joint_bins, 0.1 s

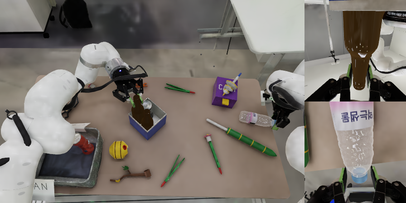R joints 25 14 -46 -124 9 119 -99, 451 -589 25, -25 6 -97, 93 -26 -26, 52. L joints -11 58 -6 -54 -65 48 -58, 474 41 208, -88 -47 2, 47 -88 0, 31. Camera 28 -5 952, 51 -2 -86, -2 -100 0

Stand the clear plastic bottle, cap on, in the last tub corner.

128 128 128 128 128 128 128 32 128 130 128 128 129 129 130 1
